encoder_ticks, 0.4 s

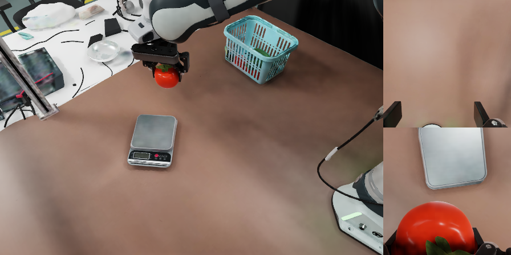R joints -1 28 19 -94 -11 121 -105, 654 -345 189, 1 -1 -100, 81 58 1, 80. L joints -3 -4 5 -93 -1 84 -9, 504 547 469, -9 -4 -100, 19 -98 2, 88. Camera 149 -3 739, 44 -39 -81, -67 -75 -1
2039,2363,2265,980,1926,3421,848,80,2017,2001,2100,991,2033,2998,1948,88

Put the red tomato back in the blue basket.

1979,2291,2246,904,1969,3420,847,40,2017,2001,2100,991,2033,2998,1948,88
